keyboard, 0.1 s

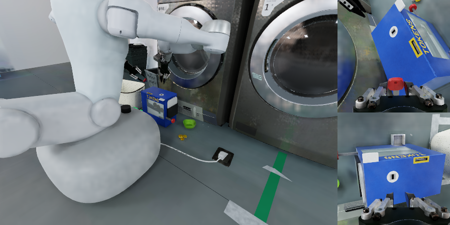R -43 380 1117, -10 91 40, -72 -34 60, 21. L -190 402 1240, 73 68 8, -64 72 -28, 29. Camera 728, 0 49 87, 100 0 0

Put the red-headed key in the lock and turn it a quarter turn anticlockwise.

L> d15 f1 s12 k6 q1 j2 x29
